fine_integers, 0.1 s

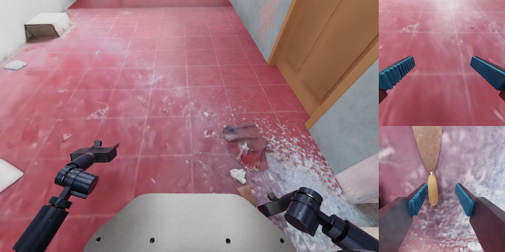R 320 -360 90, 9 1 -100, 28 -96 2, 47. L 589 423 192, 77 2 -64, 4 -100 1, 92. Base. Camera 156 2 918, 61 0 -79, 1 -100 0
31958,-36037,9018,30988,4502,1356,4656,58865,42256,19158,-28412,-583,-13280,9165,0,0,0

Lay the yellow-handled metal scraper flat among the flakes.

29551,-35601,8080,30963,4901,478,4470,58862,42253,19158,-28422,-573,-13267,9165,0,26,-2
